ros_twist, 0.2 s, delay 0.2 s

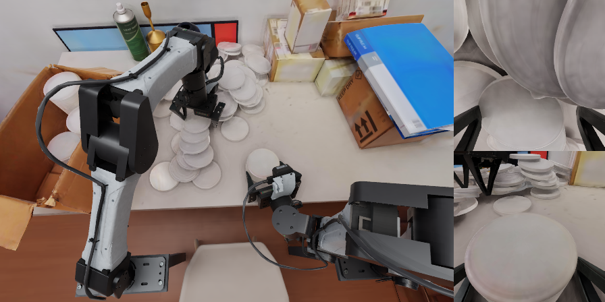R 236 -55 22, 93 24 -26, 25 -97 0, 98. L 408 126 30, -13 1 -99, -34 -94 4, 98. Camera 57 64 590, 40 -2 -92, -5 -100 1

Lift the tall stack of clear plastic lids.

right_twist: {linear: {x: -0.001, y: 0.000, z: -0.002}, angular: {x: 0.00, y: 0.00, z: 0.00}}
right_gripper: {position: 0.098}
left_twist: {linear: {x: 0.004, y: 0.000, z: -0.002}, angular: {x: 0.00, y: 0.00, z: 0.00}}
left_gripper: {position: 0.098}
